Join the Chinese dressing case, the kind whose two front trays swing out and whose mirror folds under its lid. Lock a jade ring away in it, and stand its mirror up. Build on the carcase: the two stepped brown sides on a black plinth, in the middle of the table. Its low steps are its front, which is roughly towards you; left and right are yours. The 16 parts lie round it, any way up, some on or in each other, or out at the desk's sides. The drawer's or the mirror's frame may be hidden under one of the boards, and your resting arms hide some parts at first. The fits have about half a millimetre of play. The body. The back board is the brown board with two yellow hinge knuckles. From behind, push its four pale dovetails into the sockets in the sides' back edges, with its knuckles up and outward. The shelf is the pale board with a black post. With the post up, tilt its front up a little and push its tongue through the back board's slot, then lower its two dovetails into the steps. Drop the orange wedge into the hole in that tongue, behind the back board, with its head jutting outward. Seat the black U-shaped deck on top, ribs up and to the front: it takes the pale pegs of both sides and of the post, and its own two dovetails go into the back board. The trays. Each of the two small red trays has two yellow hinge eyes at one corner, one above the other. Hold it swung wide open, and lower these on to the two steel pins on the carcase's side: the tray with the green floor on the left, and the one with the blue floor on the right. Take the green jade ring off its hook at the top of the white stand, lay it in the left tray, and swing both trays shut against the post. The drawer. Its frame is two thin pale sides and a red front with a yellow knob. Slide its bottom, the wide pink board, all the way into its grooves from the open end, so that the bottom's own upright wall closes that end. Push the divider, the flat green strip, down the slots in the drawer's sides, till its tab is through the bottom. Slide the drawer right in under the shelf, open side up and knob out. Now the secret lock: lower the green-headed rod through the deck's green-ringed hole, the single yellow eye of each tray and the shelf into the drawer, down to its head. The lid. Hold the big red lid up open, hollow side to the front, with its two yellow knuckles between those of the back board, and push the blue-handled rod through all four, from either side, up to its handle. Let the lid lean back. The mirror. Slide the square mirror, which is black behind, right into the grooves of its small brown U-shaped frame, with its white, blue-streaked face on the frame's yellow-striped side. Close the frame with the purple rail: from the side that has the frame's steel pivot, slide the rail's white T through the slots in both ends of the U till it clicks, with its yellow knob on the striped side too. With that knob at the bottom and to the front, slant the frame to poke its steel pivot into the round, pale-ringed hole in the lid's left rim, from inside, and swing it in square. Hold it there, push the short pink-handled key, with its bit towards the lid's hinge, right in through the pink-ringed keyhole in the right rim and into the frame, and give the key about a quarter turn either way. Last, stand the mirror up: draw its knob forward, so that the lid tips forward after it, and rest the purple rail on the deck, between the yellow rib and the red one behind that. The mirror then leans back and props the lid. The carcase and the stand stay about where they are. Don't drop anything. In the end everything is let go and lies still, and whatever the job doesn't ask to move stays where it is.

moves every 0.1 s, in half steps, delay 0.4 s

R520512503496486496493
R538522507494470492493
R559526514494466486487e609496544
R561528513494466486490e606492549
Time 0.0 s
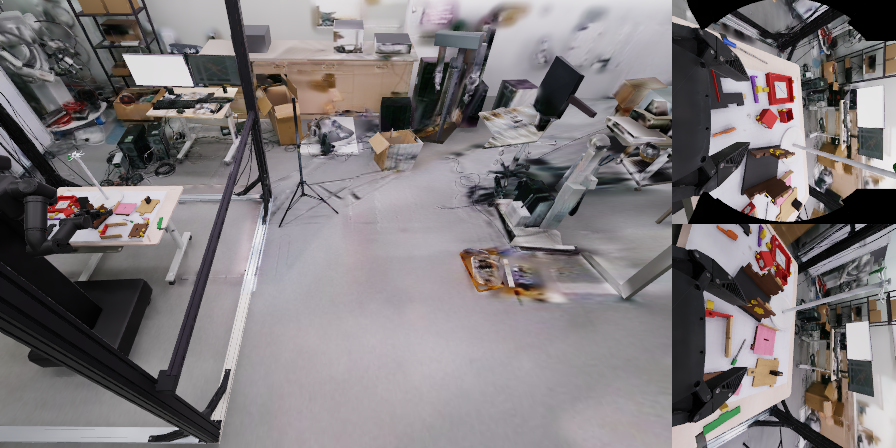C548 R112885631484554582598504517108e136818499 L003890626511559580599500487108e000816497

R558526513494464486487
R558526513494464486491
R558526515494464486487
R557526514493466487491
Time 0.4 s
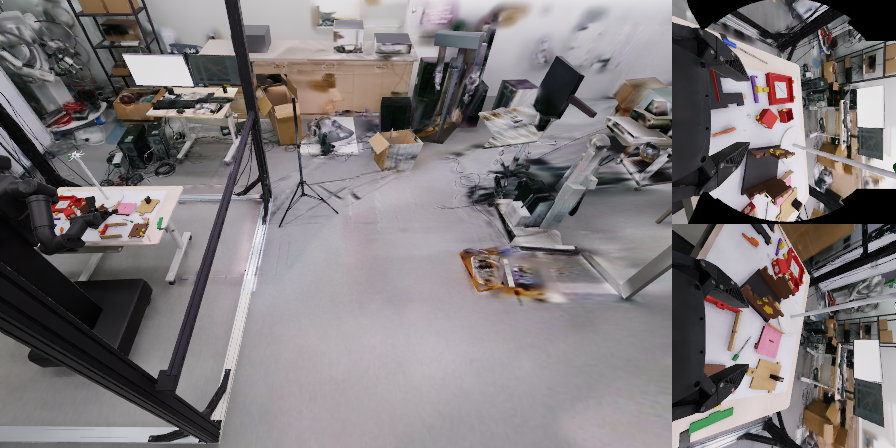C548 R120890632468560574592500539097e149817505 L003890626511559580599500487108e000816497

R557526514494466489487
R557526514496466487491
R559528514494466486487
R557526514493466487491
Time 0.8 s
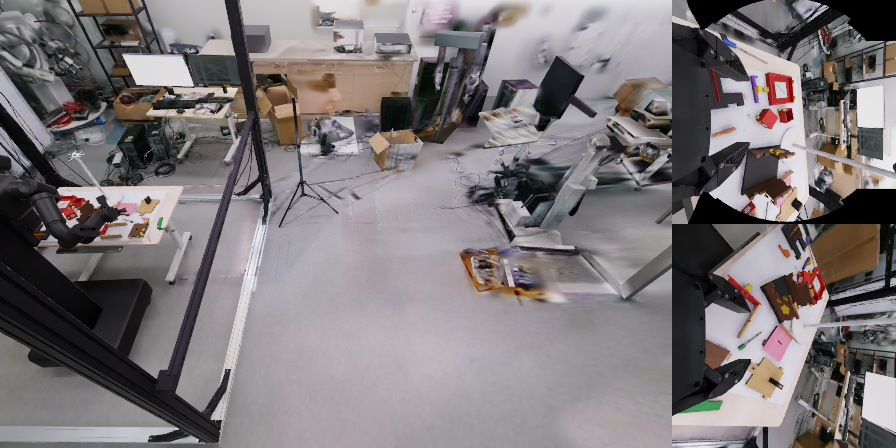C548 R131896633454567558576496565082e166815517 L003890626511559580599500487108e000816497

R555528515493466487487
R554530514494466489491
R554528514494464489487
R555528513493464487491
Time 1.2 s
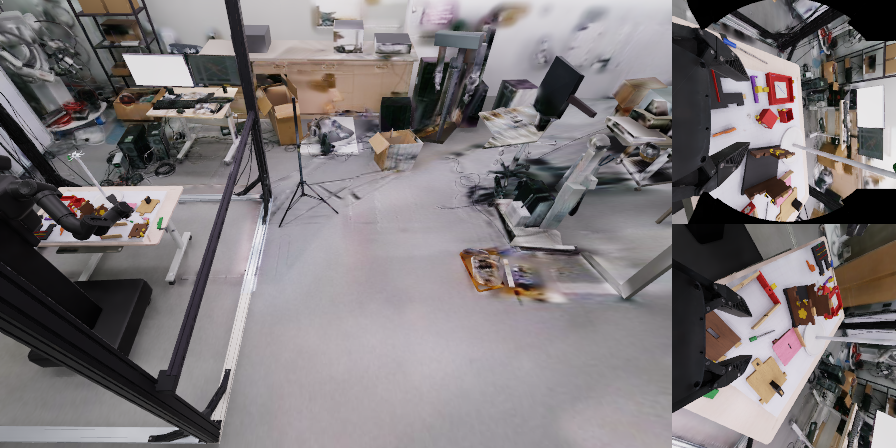C548 R142902635447573543557494582069e176813530 L003890626511559580599500487108e000816497

R555528515493466487487
R555528515494466489490
R533514513499480493493
R528510517499484493491
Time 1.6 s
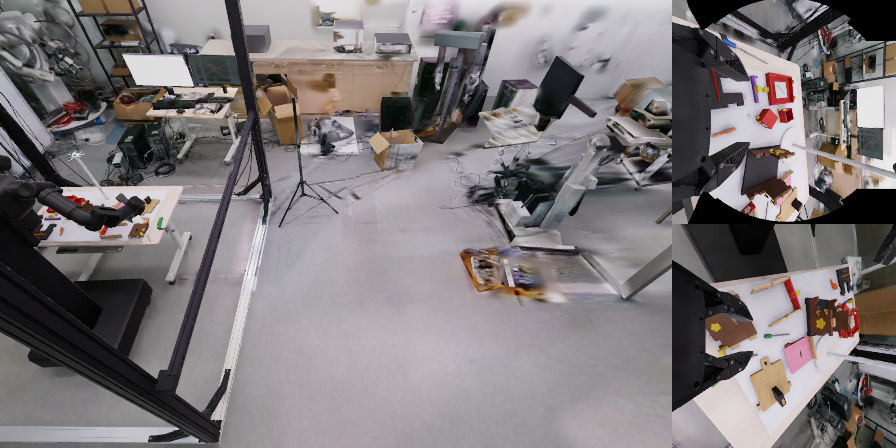C548 R152908636444579524533495594055e181813545 L003890626511559580599500487108e000816497

R530516507496478493492
R534516514496480493494
R517508514499490496500
R513506513500492497492
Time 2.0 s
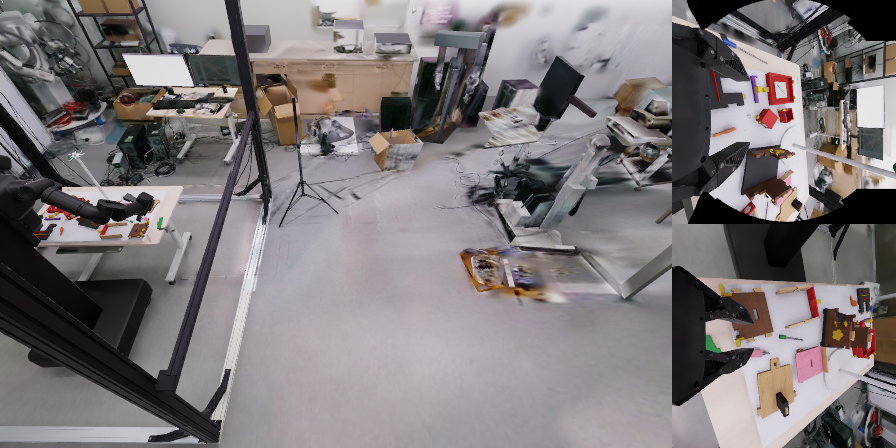C548 R159912637446583512516497599045e182815556 L003890626511559580599500487108e000816497

R514508503497488497493
R516508504497490497494
R514506508500492497500
R513508507500492497500
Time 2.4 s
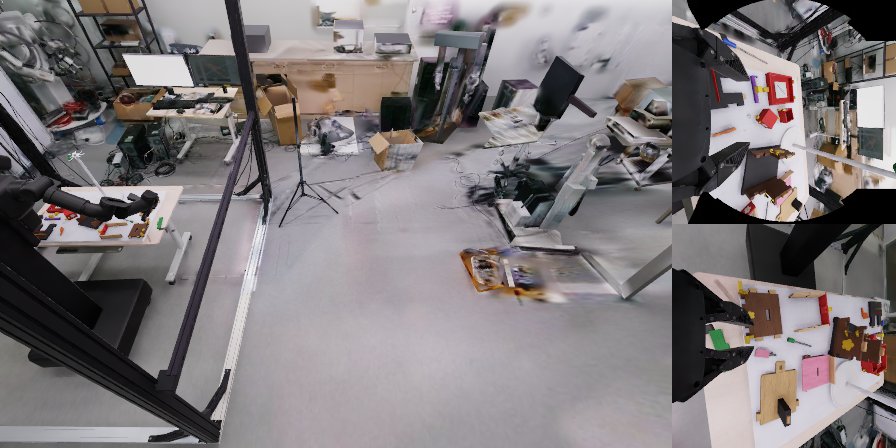C548 R163914639447585506507498600040e180818563 L003890626511559580599500487108e000816497

R513508504497492497500
R511506506497492497500
R509502506
R501500504
